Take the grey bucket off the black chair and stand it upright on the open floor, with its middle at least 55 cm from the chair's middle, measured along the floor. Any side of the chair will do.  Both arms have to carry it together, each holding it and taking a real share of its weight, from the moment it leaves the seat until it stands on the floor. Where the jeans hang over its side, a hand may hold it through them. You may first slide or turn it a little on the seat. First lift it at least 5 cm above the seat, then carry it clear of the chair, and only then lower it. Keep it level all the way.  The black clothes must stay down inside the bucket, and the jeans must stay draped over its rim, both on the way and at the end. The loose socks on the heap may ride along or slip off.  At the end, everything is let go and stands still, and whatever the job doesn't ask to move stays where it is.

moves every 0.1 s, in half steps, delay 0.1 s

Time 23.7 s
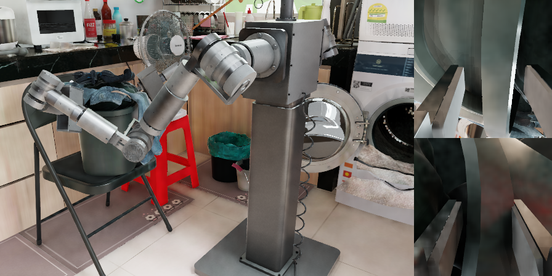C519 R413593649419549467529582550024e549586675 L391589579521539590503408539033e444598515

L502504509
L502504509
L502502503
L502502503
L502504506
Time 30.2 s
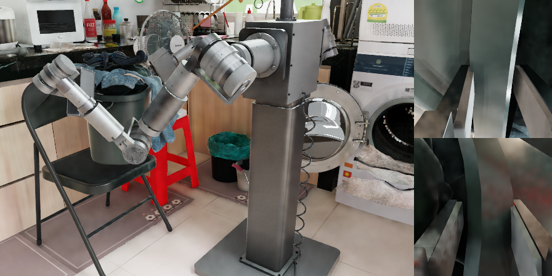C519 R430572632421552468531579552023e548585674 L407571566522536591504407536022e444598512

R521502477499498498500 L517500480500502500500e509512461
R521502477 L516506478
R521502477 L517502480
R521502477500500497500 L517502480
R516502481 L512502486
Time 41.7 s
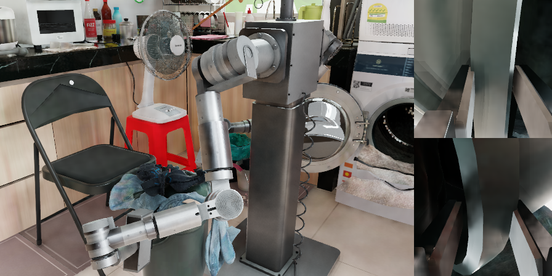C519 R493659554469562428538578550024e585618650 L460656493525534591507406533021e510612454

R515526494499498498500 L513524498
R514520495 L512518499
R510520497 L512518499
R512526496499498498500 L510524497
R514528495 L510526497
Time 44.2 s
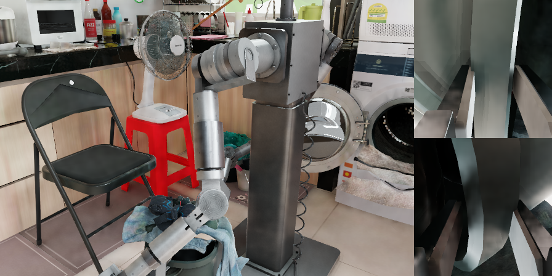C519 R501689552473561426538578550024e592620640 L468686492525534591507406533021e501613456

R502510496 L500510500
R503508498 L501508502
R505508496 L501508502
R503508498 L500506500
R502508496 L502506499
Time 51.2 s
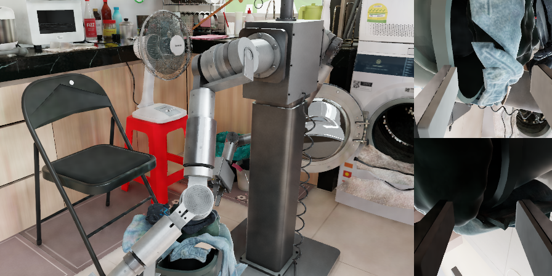C519 R507677567474560425537578550034e601624654 L463674472525533591507406532041e492605446

hold
hold
hold
hold
hold
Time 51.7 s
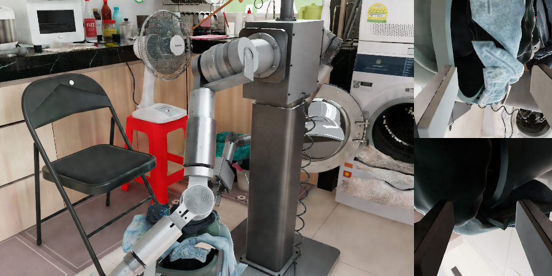C519 R507677567474560425537578550034e601624654 L463674472525533591507406532041e492605446

hold
hold
hold
hold
hold
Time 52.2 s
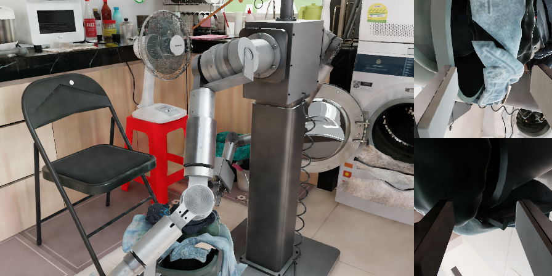C519 R507677567474560425537578550034e601624654 L463674472525533591507406532041e492605446

hold
hold
hold
hold
hold
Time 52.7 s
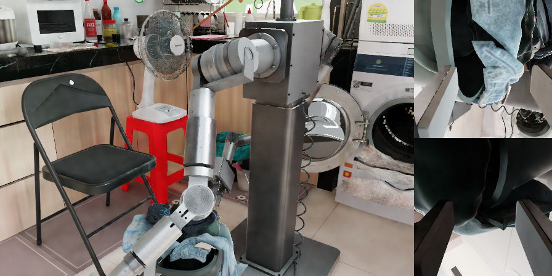C519 R507677567474560425537578550034e601624654 L463674472525533591507406532041e492605446

done
